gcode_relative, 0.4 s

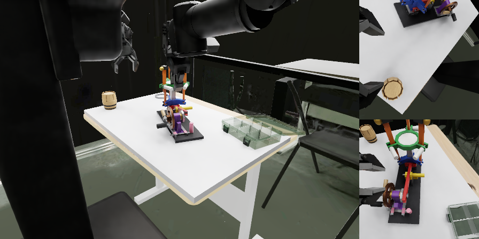R 217 -75 196, 23 41 -88, -29 -83 -47, 32. L 225 326 178, -26 -38 -89, -69 71 -10, 85. Camera -279 -695 402, 59 71 -40, 77 -64 0

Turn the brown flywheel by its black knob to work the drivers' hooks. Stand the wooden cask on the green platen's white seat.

T1 G91 G1 X-31.4 Y-4.8 Z-33.3 A-3.3 B-3.1 C-2.5 S32.0
T2 G91 G1 X-26.4 Y19.1 Z-28.3 A4.3 B-2.3 C-4.9 S86.4
